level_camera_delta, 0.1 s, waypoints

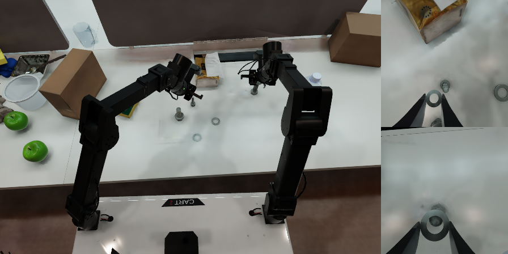R 266 745 644, 2 88 48, 100 -1 -3, 36. L -25 741 586, 28 86 43, 84 0 -55, 19. Camera 832, -2 87 50, 100 2 0

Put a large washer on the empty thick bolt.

R501495503502500500464 L510502498500501500481
